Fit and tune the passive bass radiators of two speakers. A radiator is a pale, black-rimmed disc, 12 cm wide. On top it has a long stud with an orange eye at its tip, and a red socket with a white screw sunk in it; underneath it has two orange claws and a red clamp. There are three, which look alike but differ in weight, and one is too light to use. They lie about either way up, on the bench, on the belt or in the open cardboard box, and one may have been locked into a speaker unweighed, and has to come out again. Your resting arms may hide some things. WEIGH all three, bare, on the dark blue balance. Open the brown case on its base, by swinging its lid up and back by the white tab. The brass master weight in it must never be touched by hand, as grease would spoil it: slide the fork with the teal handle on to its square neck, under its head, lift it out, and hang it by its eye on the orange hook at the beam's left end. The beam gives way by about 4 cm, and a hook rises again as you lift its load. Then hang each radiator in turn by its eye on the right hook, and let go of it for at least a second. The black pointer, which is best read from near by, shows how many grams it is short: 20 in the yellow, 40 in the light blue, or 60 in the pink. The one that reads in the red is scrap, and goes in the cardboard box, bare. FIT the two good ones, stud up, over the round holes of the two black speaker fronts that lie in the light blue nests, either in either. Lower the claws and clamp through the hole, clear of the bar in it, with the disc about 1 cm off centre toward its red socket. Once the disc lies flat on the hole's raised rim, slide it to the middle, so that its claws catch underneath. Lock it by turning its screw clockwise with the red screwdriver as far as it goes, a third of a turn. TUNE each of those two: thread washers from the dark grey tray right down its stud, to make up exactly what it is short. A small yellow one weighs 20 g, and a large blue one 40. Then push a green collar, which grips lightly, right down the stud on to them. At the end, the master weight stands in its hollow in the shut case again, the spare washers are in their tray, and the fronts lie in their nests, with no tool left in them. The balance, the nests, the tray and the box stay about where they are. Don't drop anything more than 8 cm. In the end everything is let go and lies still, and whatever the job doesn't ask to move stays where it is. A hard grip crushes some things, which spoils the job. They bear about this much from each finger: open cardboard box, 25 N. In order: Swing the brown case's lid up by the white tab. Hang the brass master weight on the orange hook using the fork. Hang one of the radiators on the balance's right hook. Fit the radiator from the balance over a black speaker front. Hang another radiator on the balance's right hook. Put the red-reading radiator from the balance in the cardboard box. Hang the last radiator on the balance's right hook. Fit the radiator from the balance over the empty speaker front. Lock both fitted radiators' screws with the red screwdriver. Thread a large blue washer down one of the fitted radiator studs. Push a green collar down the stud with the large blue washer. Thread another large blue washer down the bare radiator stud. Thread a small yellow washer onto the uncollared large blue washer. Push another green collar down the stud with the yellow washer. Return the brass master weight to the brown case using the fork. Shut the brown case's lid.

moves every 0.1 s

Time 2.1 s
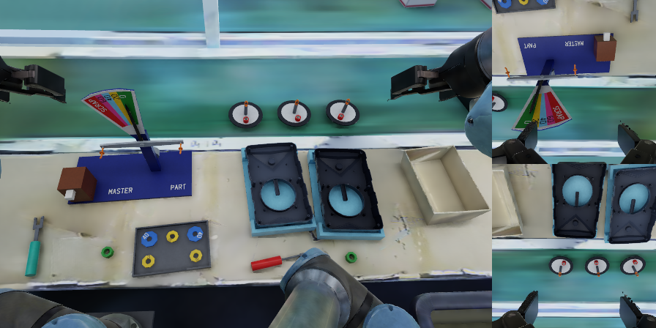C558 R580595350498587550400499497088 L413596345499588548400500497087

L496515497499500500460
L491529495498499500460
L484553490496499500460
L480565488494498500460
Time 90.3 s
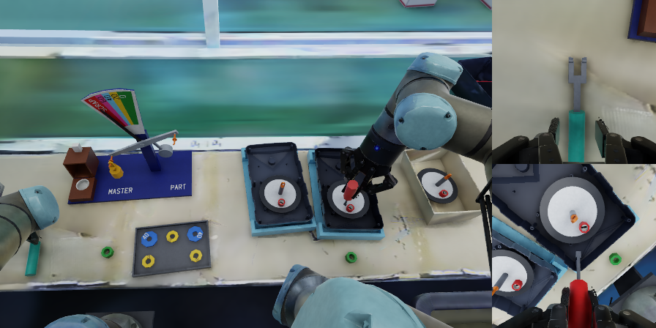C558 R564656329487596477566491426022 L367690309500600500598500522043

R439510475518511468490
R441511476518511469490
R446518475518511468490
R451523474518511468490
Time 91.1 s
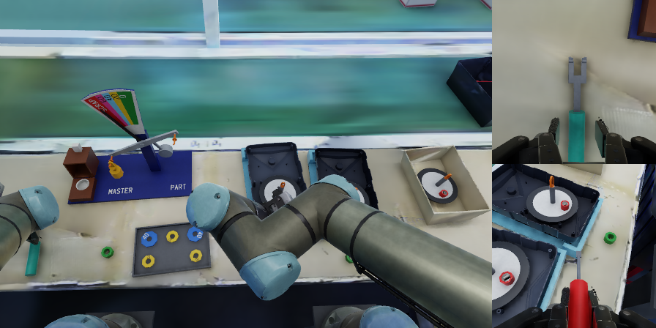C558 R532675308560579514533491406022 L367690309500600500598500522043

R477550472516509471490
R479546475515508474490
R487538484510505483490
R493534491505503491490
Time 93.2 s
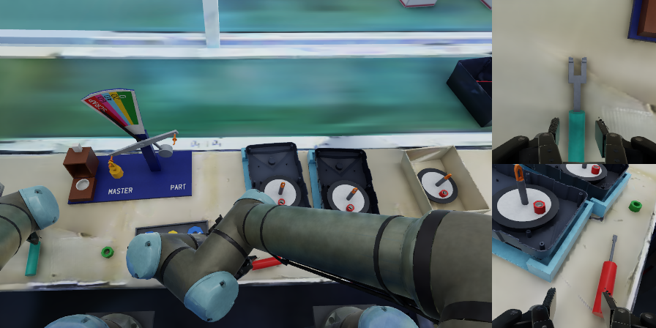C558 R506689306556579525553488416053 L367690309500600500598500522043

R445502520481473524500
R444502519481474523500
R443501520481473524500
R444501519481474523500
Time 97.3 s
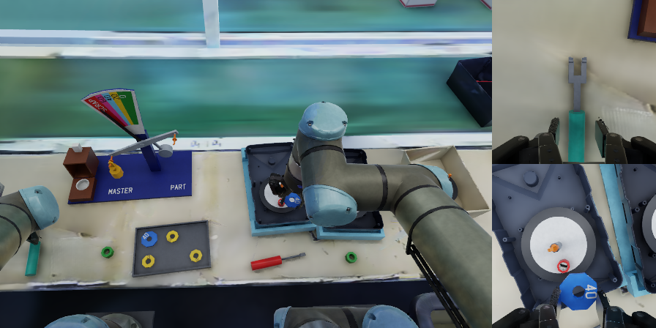C558 R539672332501600499596499472042 L367690309500600500598500522043

R580487515
R580487515501497500490
R580488516
R571491514500497500490
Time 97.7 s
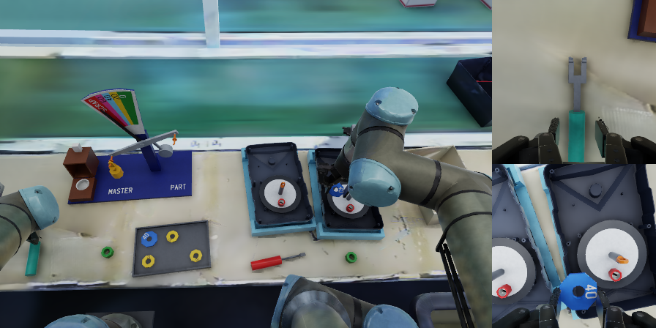C558 R567668338501600500597499475042 L367690309500600500598500522043

R562495513
R537507508
R520518505
R504516502
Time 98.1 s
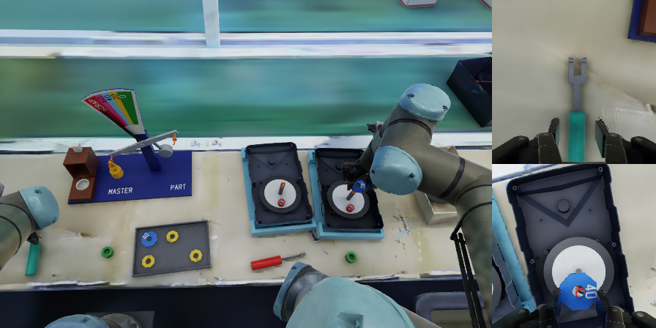C558 R580671341500600499597499476042 L367690309500600500598500522043

R502508501
hold
hold
R501501500500498500490
R501502499
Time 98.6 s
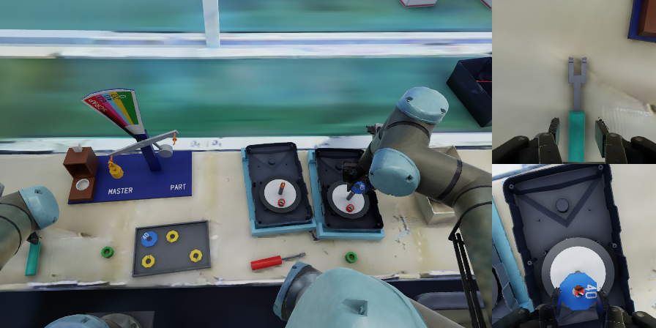C558 R580672341500600499597499477042 L367690309500600500598500522043

R501507499500497500490
R500510500
R500513500
R500512500
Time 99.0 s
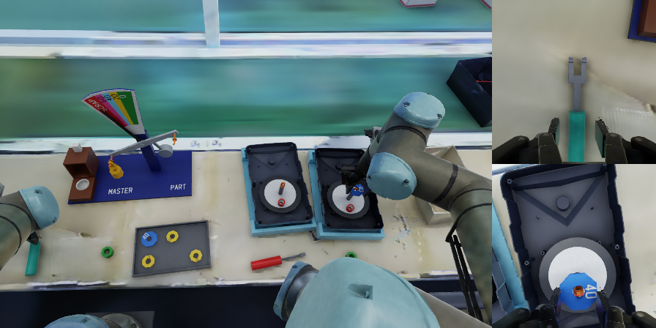C558 R580676341500600499598499479042 L367690309500600500598500522043

R500513500
R500512500
R500516500
R500519500
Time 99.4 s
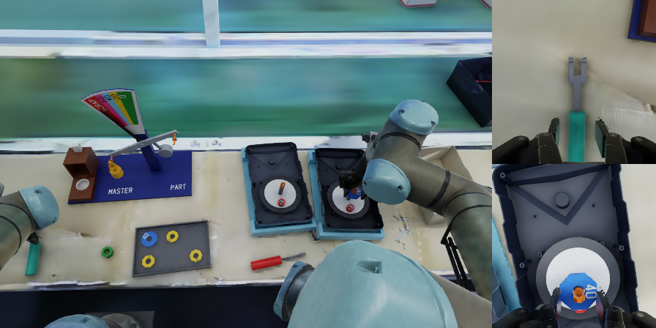C558 R580681341500600500598499479042 L367690309500600500598500522043

R500523500
R500523500
R500518500
R500513500
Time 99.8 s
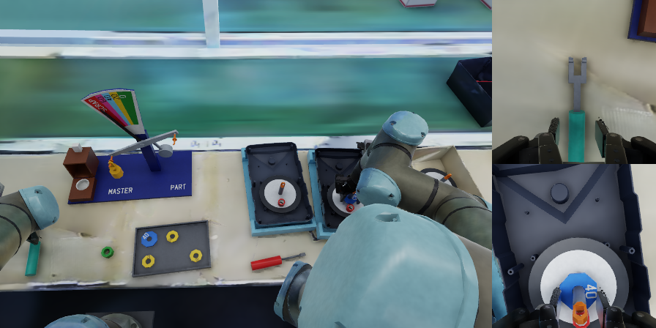C558 R580687341500600499598499479042 L367690309500600500598500522043

R500506500500500500516
R500503500500500500516
R500500500500500500516
R500500500500500500511
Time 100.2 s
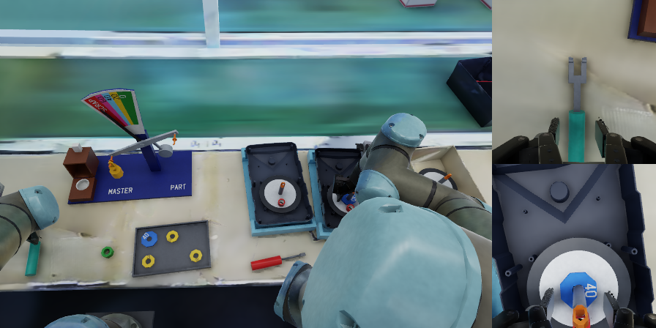C558 R580689341500600499598499479057 L367690309500600500598500522043

hold
hold
R500484500
R500469500
R503456483501506500487
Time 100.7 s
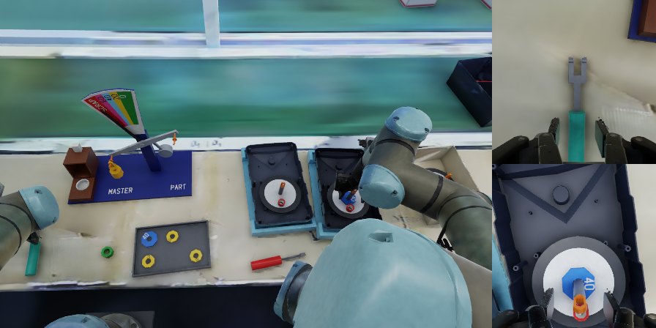C558 R580683340500600499598500479057 L367690309500600500598500522043

R504457465501511500487
R504478439501520500487
R501499427500524500500
R495526426500528500500
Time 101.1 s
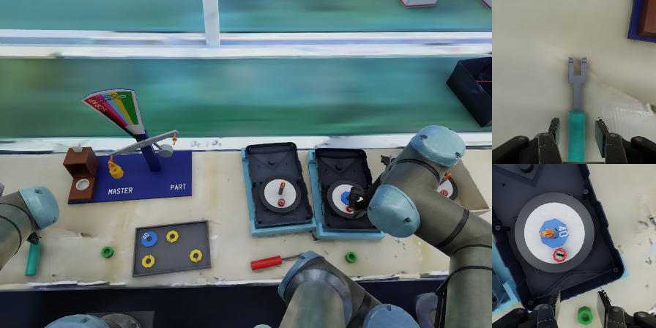C558 R582677319500600499590500456044 L367690309500600500598500522043

R491535436500528499500
R489540458500522500500
R491536476500516500500
R495522493501507500500
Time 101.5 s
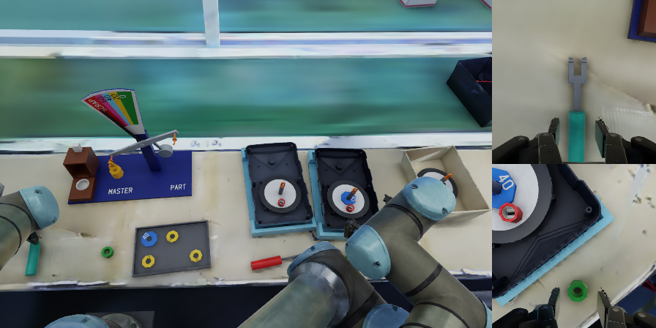C558 R579690304500600499576500435044 L367690309500600500598500522043

R498509498501503499500
hold
hold
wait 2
R500508500
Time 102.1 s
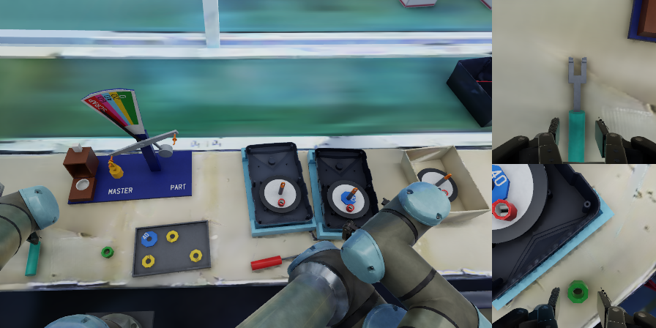C558 R579691304501600500575500434044 L367690309500600500598500522043

R500517500
R499523499
R499521499
R499515499
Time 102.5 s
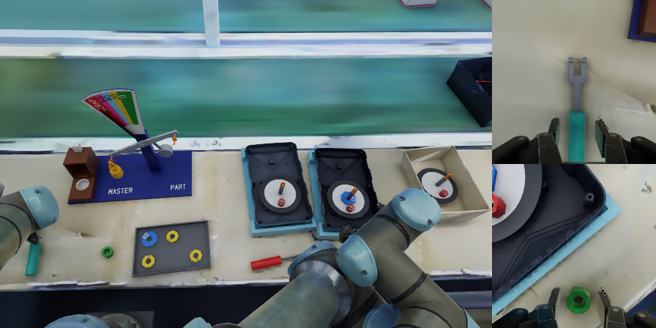C558 R579698304501600500575499434044 L367690309500600500598500522043

R500511500
R500505500500501501460
R500502500500501501460
R499500500500501501460
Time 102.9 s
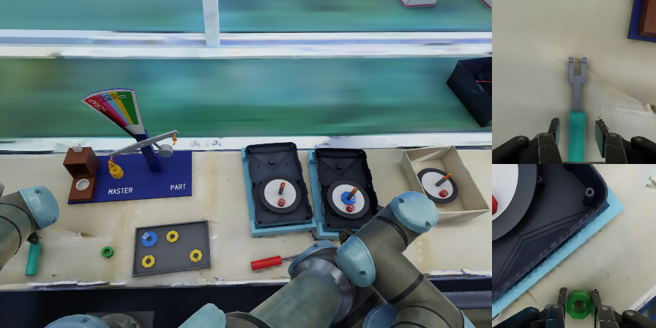C558 R579699304500600500574500433027 L367690309500600500598500522043

R500500500500500500473
R500500500500500500474
R500500500500500500474
R500486501500499500490
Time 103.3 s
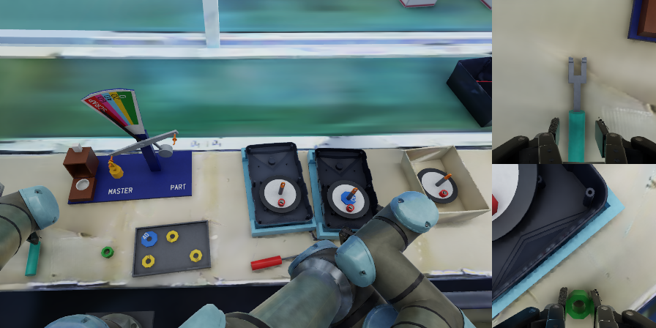C558 R579699304500600500574500433027 L367690309500600500598500522043

R501472502500497500490
R507448510500489499490
R511438516500482500490
R513438537500475500490
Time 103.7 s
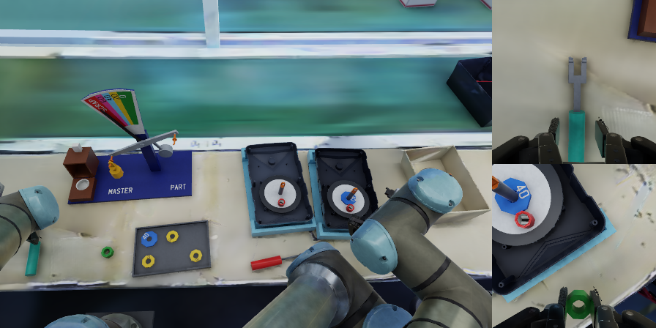C558 R581681308500600500583500445027 L367690309500600500598500522043

R511450552500473500490
R505465569499472500490
R502472573500473500490
R497484567499477500490
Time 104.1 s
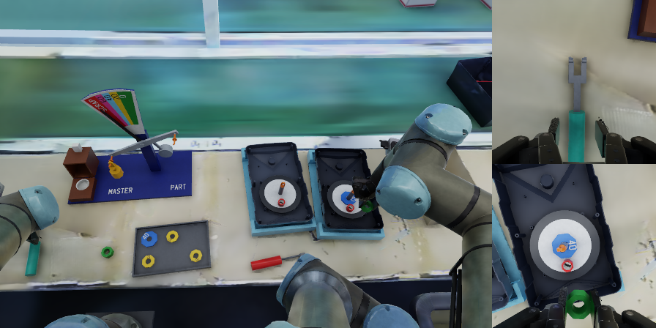C558 R583669328500600500596500472027 L367690309500600500598500522043

R495491559500480500490
R496506536500488500490
R498517519500494500490
R499516503
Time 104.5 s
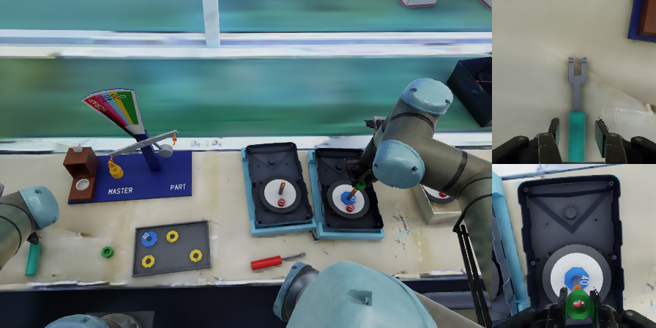C558 R581670344500600500599500490027 L367690309500600500598500522043

R499508501
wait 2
R500504499
R500508500
R500512500
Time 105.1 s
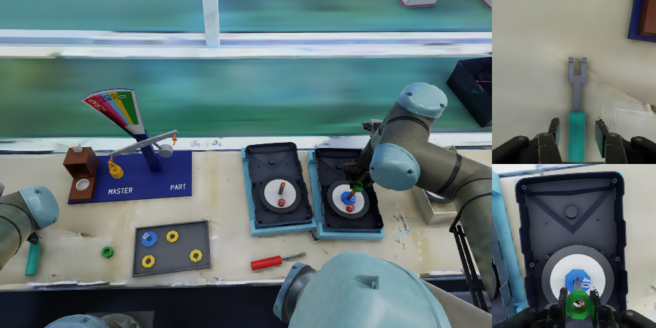C558 R581673344500600500599500490027 L367690309500600500598500522043

R500513500
R500514499
R500514500
R500517500
